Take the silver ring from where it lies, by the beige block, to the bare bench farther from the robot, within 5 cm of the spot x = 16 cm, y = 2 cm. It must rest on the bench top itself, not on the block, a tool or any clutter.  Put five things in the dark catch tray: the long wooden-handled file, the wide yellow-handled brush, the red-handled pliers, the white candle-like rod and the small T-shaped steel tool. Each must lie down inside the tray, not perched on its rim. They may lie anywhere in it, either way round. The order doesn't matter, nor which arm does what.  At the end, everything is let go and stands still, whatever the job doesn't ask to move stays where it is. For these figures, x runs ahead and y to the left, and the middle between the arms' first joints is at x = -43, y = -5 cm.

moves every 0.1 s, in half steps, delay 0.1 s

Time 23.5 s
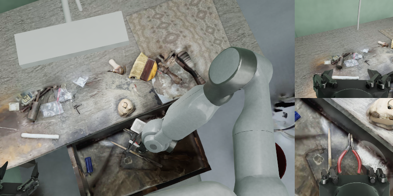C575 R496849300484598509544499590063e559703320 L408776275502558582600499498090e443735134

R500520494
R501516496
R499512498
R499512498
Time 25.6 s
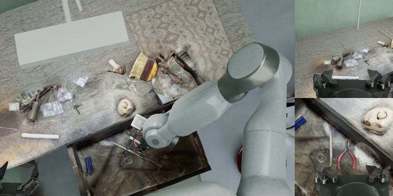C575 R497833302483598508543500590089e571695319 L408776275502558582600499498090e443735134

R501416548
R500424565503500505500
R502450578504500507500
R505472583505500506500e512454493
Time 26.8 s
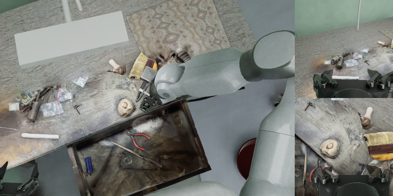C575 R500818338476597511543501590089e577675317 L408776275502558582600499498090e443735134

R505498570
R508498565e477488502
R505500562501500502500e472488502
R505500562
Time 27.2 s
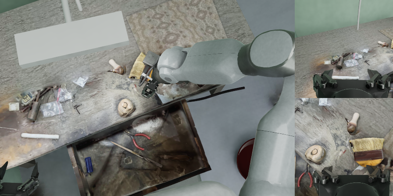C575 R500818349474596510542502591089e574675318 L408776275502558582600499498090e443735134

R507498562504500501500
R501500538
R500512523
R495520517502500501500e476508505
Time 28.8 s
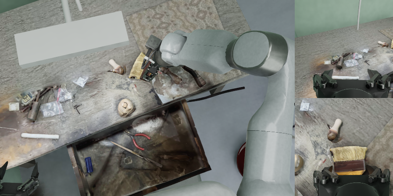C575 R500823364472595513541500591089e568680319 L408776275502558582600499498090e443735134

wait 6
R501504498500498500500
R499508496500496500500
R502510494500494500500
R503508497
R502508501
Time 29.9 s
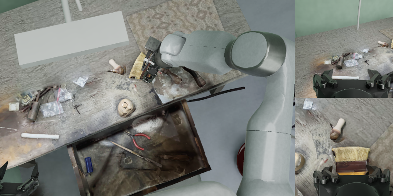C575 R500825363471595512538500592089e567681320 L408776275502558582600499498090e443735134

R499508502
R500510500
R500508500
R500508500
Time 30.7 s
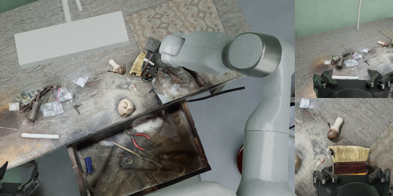C575 R499827364471595513539499592090e566683320 L408776275502558582600499498090e443735134

hold
hold
hold
hold
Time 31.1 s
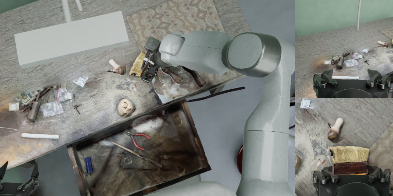C575 R499827365471595512538500592090e566682320 L408776275502558582600499498090e443735134

R502496499
R502492499
R501486502
R502484507
R504488507
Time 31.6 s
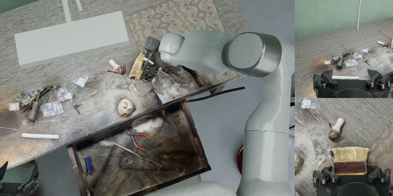C575 R499826364471595511538500592090e566682320 L408776275502558582600499498090e443735134

R505492506
R503496503
R503496503
R503496503
R503496505
R503496505
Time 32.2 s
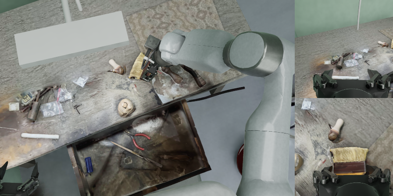C575 R499825365471595512538500592090e566681320 L408776275502558582600499498090e443735134

R501498502
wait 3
R499502502
R501506502
R501510502502500499500
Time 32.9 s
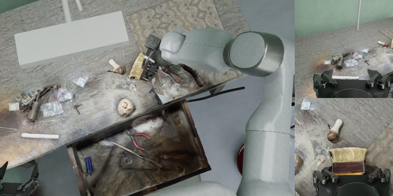C575 R500825366471595512539500592090e566681320 L408776275502558582600499498090e443735134

R499512498
R495512494502500501500
R495512494
R496512493502500499500
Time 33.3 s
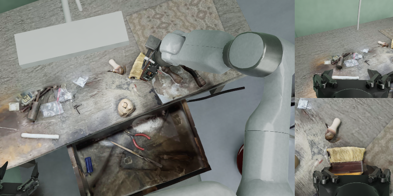C575 R500826366472595514539498592090e566682320 L408776275502558582600499498090e443735134

R495512494505500497500
R493510490
R493512490502498499500
R495512494504498499500
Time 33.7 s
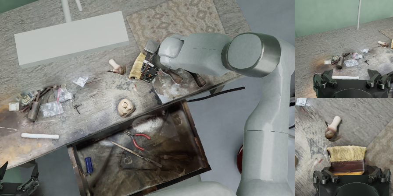C575 R500828366474595517539494592090e565683320 L408776275502558582600499498090e443735134

R494514492504498499500
R498512493
R498508493
R500500500
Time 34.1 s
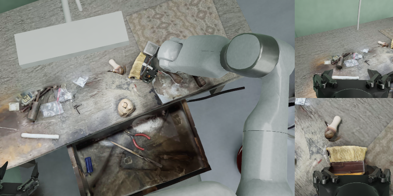C575 R500829366474595519539492592090e565683320 L408776275502558582600499498090e443735134

hold
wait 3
R499500496
R498496493
R496496491
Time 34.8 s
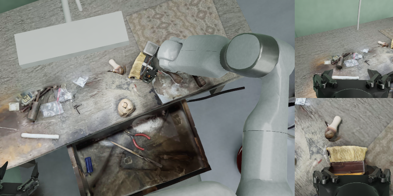C575 R500829365474595519538492592090e565683320 L408776275502558582600499498090e443735134

R493498490
R494498492
R493502496
R494504500
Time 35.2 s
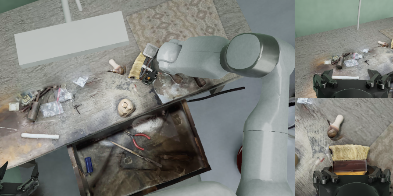C575 R500829364474595519538492592090e565683320 L408776275502558582600499498090e443735134

R494508500
R494510498
R494508498
R494504498
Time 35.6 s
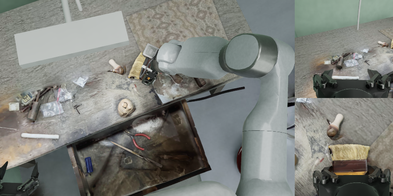C575 R500830364475595519538492592090e564684320 L408776275502558582600499498090e443735134

R494500500
R494500500
R494500500
R496500499
hold
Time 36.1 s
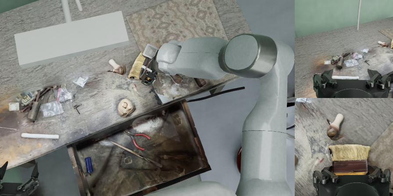C575 R499830364474595519538492592090e564684320 L408776275502558582600499498090e443735134

R498500499500500500460
R498500499500500500460
R500500500500500500460
R500500500500500500460
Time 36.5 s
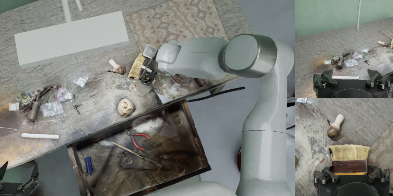C575 R499830364474595519538492592088e564684320 L408776275502558582600499498090e443735134

R500500500500500500460
R500488500
R500476500
R501434502
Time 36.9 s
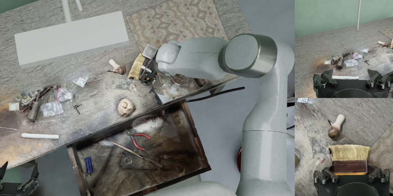C575 R499829363474595518538492592088e565681320 L408776275502558582600499498090e443735134

R503400505
R499426510
R497470510
R502498499
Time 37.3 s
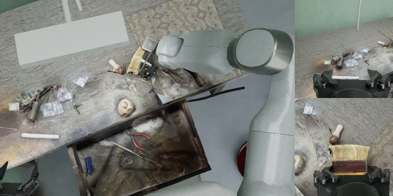C575 R499816364474595519538492592088e569674318 L408776275502558582600499498090e443735134

hold
hold
R504498501
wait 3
R512500472499510502490
R521502444499520502490
R520502431498520501490
R516498432497518503490
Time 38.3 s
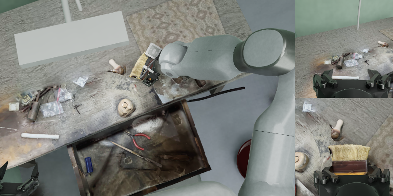C575 R503817356476595521548492587088e573673317 L408776275502558582600499498090e443735134

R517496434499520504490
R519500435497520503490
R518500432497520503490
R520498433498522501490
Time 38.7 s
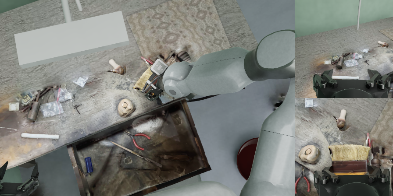C575 R508817344478594524561494579088e579673316 L408776275502558582600499498090e443735134

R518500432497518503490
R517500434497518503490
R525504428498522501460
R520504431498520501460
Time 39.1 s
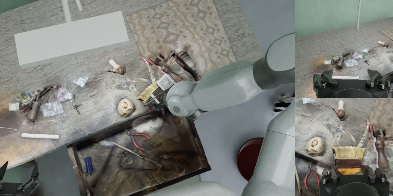C575 R512816331481594527573495568047e584675315 L408776275502558582600499498090e443735134

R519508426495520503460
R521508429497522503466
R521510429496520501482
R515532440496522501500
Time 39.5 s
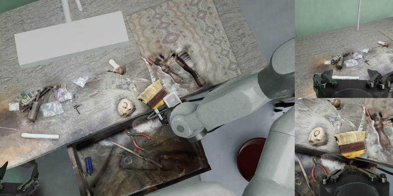C575 R517818318484595528583497556000e587680315 L408776275502558582600499498090e443735134

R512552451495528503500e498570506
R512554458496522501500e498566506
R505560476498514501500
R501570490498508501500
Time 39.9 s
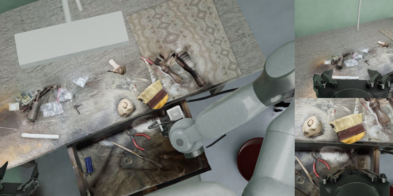C575 R519827312487595529591499542000e586690316 L408776275502558582600499498090e443735134

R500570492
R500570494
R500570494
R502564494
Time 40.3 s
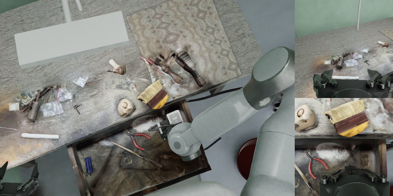C575 R519841312487595529591500541000e583700316 L408776275502558582600499498090e443735134

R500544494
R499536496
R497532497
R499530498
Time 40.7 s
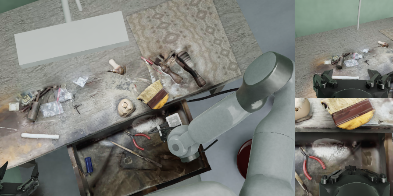C575 R519849311488595529591500541000e580706316 L408776275502558582600499498090e443735134

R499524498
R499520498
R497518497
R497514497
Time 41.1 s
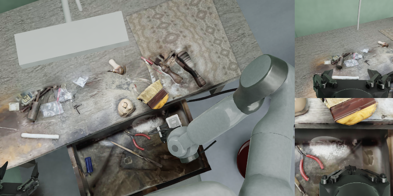C575 R520852311488595529591499541000e579709316 L408776275502558582600499498090e443735134

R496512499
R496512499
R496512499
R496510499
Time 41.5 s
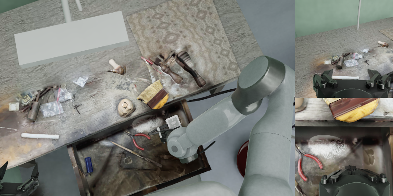C575 R520855311488595529591499541000e578711316 L408776275502558582600499498090e443735134

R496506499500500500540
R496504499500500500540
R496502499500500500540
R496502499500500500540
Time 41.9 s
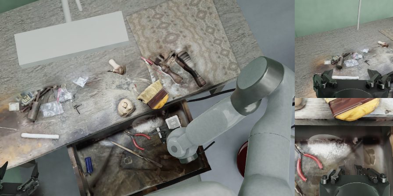C575 R520855311488595529591499541039e578711316 L408776275502558582600499498090e443735134

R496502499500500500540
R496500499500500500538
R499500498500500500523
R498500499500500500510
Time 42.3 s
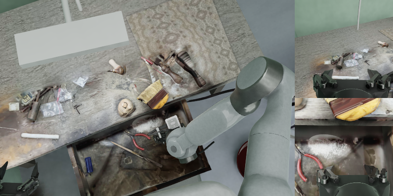C575 R519855311488595529591499541087e577711316 L408776275502558582600499498090e443735134

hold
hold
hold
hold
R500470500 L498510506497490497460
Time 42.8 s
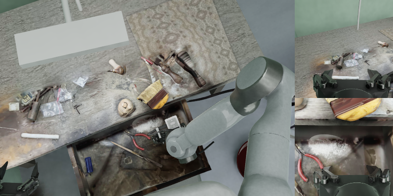C575 R519855311488595529591499541089e578710316 L408776275502558582600499498090e442736134

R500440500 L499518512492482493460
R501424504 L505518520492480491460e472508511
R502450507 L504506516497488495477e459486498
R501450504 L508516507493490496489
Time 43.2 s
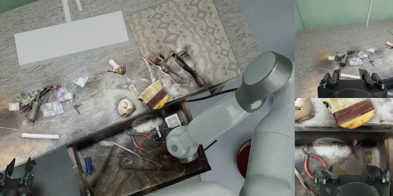C575 R519844311488595528591499541089e581703317 L407779277494562579599495511040e437737136

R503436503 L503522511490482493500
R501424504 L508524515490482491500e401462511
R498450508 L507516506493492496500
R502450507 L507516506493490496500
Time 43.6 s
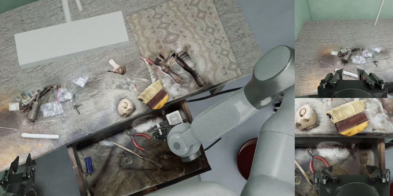C575 R519833311488595528591499541089e585695316 L407783280488566574597491523037e424732138

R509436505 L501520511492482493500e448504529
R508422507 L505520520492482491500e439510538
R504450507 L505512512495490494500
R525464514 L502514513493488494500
